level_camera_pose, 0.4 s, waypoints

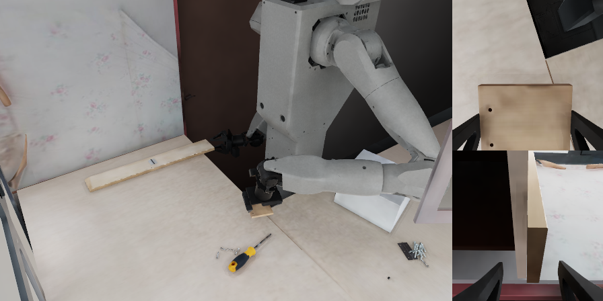R -64 966 1464, -96 -1 -27, 1 -100 0, 50. L 117 898 963, -6 95 30, 97 -1 24, 78. Camera 969, 0 56 83, 100 0 0
R484742616404499473501400500050 L529724491494595530597499524078

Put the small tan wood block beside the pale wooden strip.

R487742617404498471502400500054 L526722493493595530597499524065
